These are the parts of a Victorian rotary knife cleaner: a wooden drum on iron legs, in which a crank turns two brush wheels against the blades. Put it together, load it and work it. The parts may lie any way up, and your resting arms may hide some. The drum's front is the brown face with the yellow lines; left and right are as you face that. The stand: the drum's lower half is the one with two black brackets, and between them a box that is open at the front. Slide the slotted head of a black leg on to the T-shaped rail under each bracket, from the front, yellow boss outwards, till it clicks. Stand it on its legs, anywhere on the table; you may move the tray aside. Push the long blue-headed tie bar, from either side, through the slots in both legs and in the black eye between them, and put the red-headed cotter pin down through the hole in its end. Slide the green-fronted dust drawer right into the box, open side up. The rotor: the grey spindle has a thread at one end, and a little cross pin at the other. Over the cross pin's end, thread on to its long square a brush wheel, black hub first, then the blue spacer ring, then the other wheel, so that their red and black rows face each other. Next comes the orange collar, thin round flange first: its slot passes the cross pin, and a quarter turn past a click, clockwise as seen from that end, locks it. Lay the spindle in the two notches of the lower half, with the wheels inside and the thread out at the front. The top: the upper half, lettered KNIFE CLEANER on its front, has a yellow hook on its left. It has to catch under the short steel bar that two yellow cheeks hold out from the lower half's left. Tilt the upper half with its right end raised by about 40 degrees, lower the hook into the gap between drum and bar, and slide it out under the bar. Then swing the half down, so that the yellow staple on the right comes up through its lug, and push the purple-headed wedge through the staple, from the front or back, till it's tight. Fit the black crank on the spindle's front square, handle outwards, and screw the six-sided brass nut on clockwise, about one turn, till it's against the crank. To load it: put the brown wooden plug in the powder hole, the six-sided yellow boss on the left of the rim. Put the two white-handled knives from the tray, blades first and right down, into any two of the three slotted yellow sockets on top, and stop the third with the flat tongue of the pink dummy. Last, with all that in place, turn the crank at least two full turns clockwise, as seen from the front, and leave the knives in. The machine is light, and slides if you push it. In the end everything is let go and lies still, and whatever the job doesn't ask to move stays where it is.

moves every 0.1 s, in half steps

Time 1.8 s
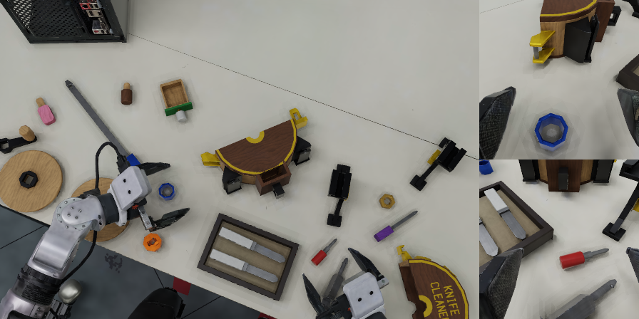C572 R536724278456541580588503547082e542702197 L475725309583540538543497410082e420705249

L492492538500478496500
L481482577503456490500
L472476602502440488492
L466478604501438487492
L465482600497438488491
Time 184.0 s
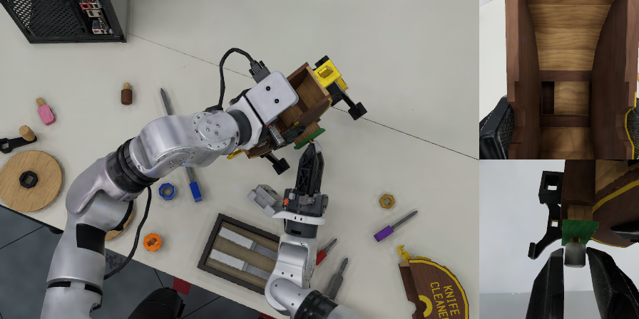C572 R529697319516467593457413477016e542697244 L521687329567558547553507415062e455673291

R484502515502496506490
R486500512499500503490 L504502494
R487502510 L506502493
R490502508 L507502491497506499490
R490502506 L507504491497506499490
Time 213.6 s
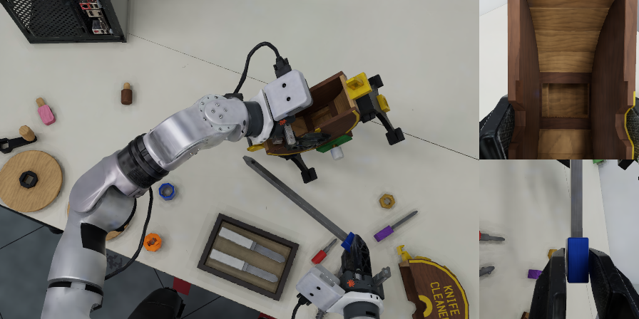C572 R547708284505540591534413536014e561663209 L530684326587545521525497403062e455672291

R581450470545462462490 L411432510499508507490
R588452467543464463490 L409440500500512511490
R597456463541468462490 L402450498502514514490
R608458463539472458490 L394466493503518523490
R614458463539476456490 L390480488504520526490
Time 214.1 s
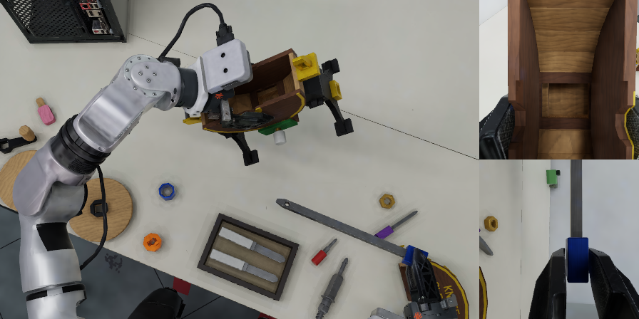C572 R566698278487510599500400510014e560659206 L509669326585552512513503401062e442660290

R606458485536478460490 L391498481506520530490
R601452509534480462490 L398510476507522534490
R557464540520490475490 L410522469507524534490
R524486553504504488490 L418530468507524534490
R492492549501506497490 L442552463508522531490
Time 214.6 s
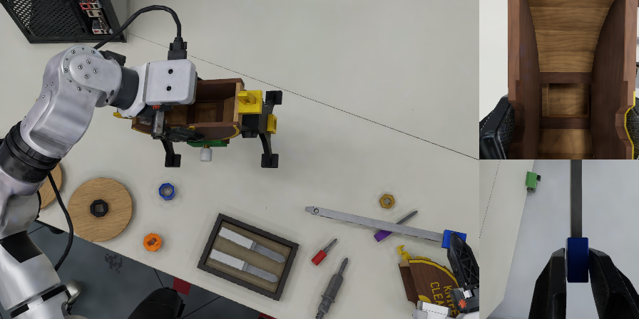C572 R577694284474499596480402494014e562671216 L490668319574567502492512401062e432654286

R477486550507506501490 L463568457507520529490
R475480534509506501490 L496578458502514521490
R474480521509506501490 L517576467499506513490
R492480507509506501490 L527564476499500507490
R506476504510506503490 L525558481498498505490
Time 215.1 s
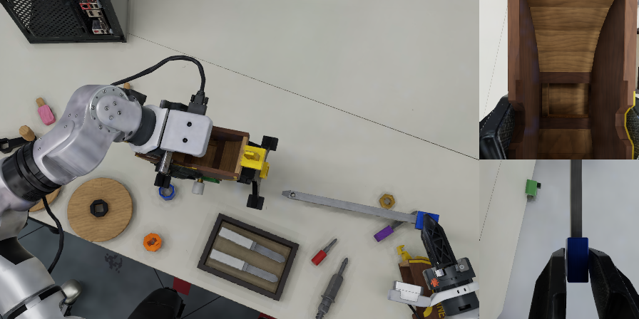C572 R569696291473500596480402494014e562671215 L491683309563578497475516404062e428658284

R515478500509508501490 L520548490497494503490
R515478500507508501490 L517544493495494504490
R517478500507506501490 L511536496495494504490
R519478499509506501490 L507534497495494504490
R514484498506504500490 L499528503495492504490
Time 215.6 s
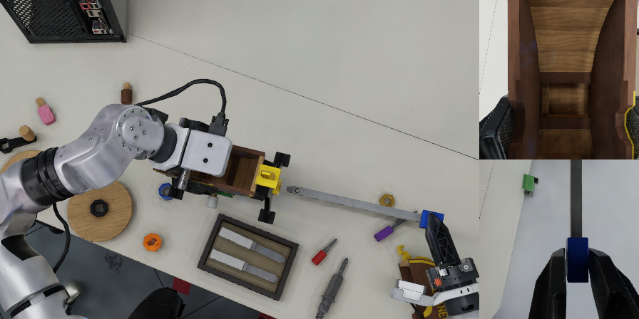C572 R570694291475497597481402492014e562671215 L495689306561579496473517405062e429660286

R504488500 L496520506495492504490
R504496499 L493514509496490501490
L491512510496490501490
L491510510496490501490
L489508511494490502490
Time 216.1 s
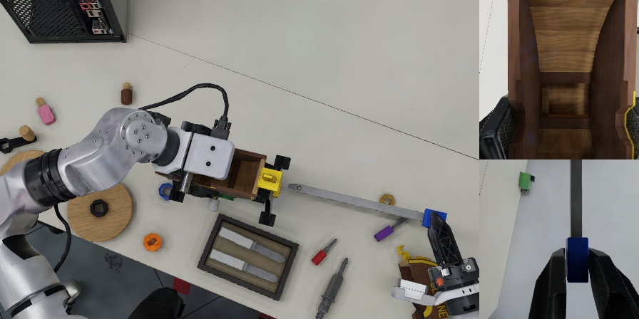C572 R570693291475496597481402491014e562671215 L495691306560580496474516405062e430660286

L492506512496492501490
L495504509
L497502503
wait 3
R494502502
R491504504501498502490
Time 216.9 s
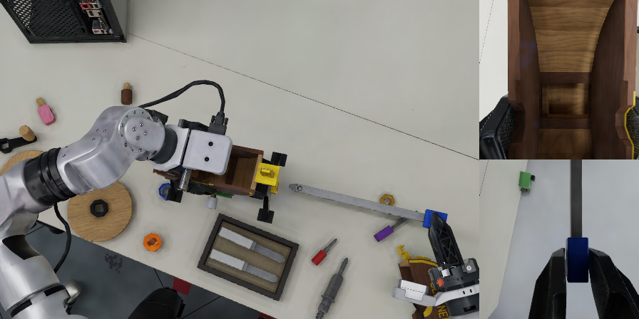C572 R570693291476496597481402491014e562671215 L495691307560580497476514404062e430661286

R487506505
R486508508
R481508507501496502490
R482508509
R487506505
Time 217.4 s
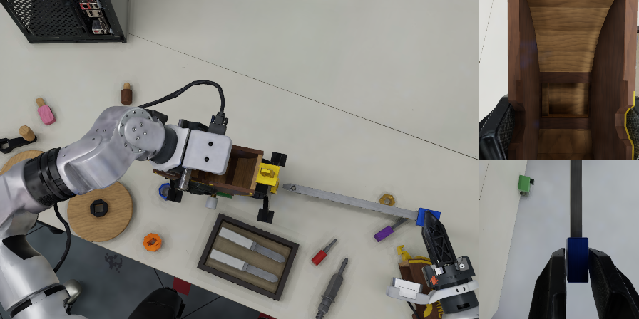C572 R568694292474495597481402490014e562671215 L495691307560580497476514404062e430661286

R491506504
R493504503
R494504502
R494504502
R496504501
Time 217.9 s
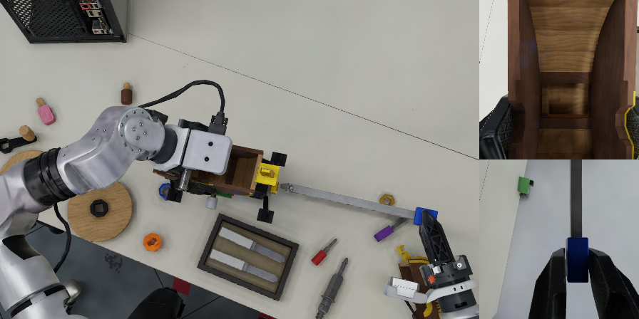C572 R568694292474495596481402490014e562671215 L495691307560580497476514404062e430661286

R496504501
R498504501
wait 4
R496500501499498503490
R496500501497496503490
R491500504
R488502503
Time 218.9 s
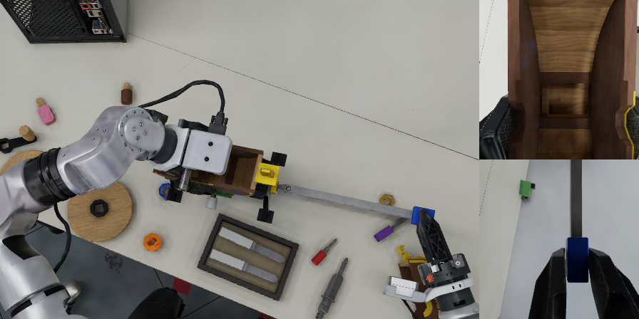C572 R566695293472496596483402491014e562672215 L495691307560580497476514404062e430661286

R484502504
R488500503
R488500503
R486500503
R486500503
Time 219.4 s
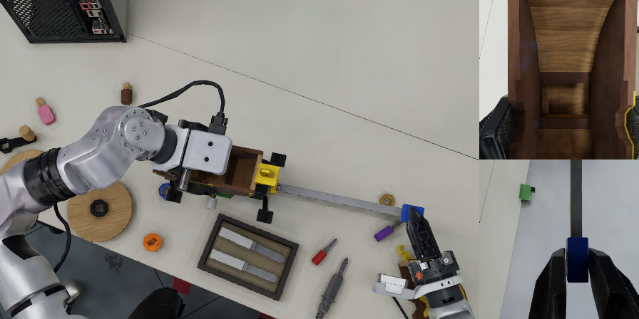C572 R563695294472496596483402491014e562672215 L495692307560580497476514404062e430661286

R488500503
R488500503
R486500503
R484500504
R486500503
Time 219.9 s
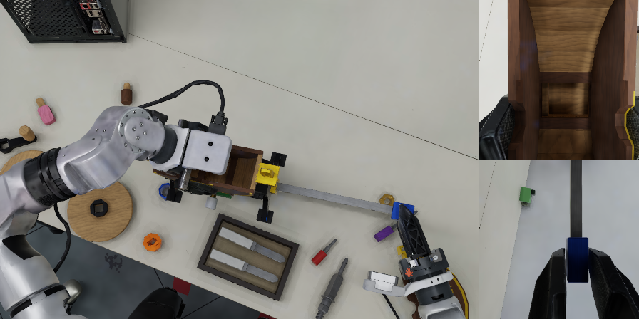C572 R560696295472496596483402491014e562672214 L495691307560580497476514404062e430661286

R486500503
R486500502
R486500502
R486500503
R486500503
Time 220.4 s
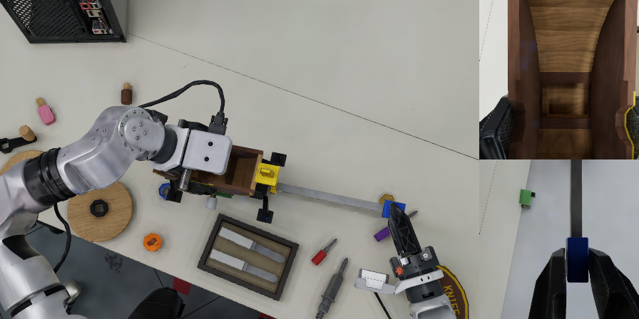C572 R557696295472496596483402491014e562672214 L495691307560580497476514404062e430661286

R484502504
R482502503
R484502502
R482502503
R483502505
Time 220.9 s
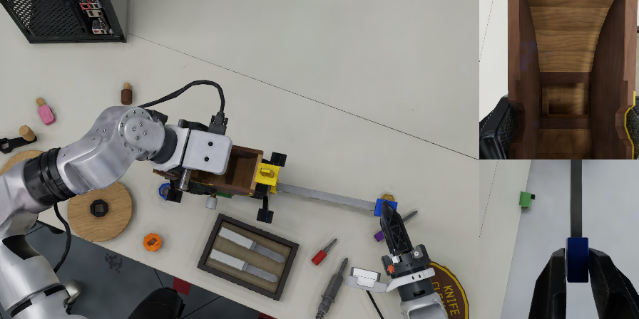C572 R554697296473496596482402491014e562672214 L495691307560580497476514404062e430661286

R480504504
R482502503
R482502503
R480502504
R478504505
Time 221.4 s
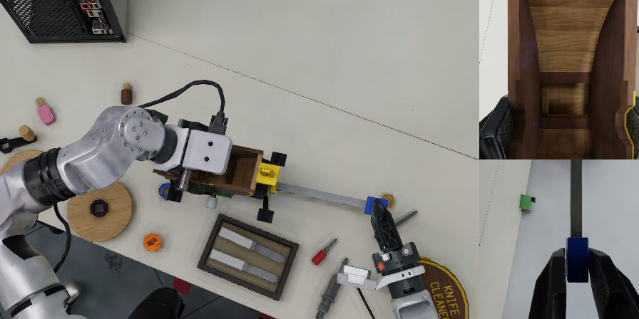C572 R551697297473496596483402491014e562673214 L495691307560580497476514404062e430661286

R480504504
R482502503
R480502504
R478502505
R480502504
